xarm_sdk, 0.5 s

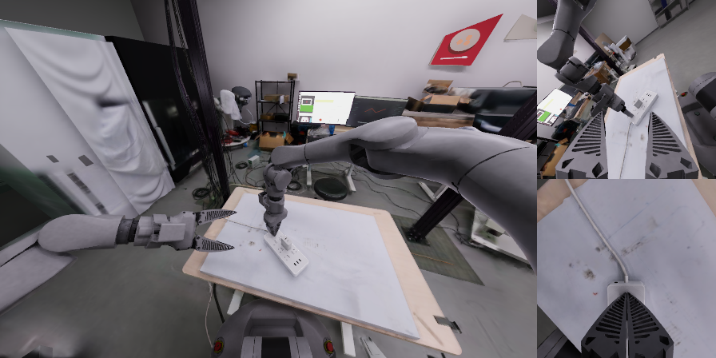R 474 -1 45, 0 0 -100, 61 -79 0, 0. L 349 145 251, 35 -82 -46, -79 1 -61, 98. Base. Camera 47 24 674, 81 0 -59, 0 -100 0
right.set_servo_cartesian([473.8, -0.7, 45.1, -179.8, -0.2, 37.8])
right.set_gripper_position(0)
left.set_servo_cartesian([348.7, 145.5, 250.7, -126.9, -40.0, -131.1])
left.set_gripper_position(696)
base.move(0.0, 0.0, 0.0)

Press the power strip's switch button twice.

right.set_servo_cartesian([457.6, -9.7, 89.3, -179.7, 0.5, 38.0])
right.set_gripper_position(292)
left.set_servo_cartesian([348.9, 145.5, 250.4, -127.1, -40.1, -131.1])
left.set_gripper_position(707)
base.move(-0.2, 0.3, 0.0)
